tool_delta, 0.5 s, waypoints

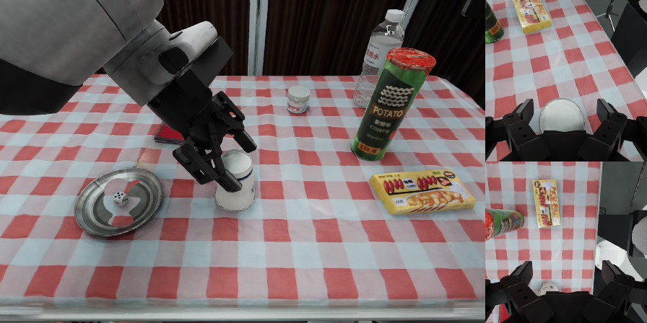R 227 74 235, 2 100 -5, 3 -5 -100, 85. L 5 292 275, 63 76 -19, -28 -1 -96, 78. Camera 377, 1 72 69, 100 -2 0

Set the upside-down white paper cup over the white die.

L495496527501498500501
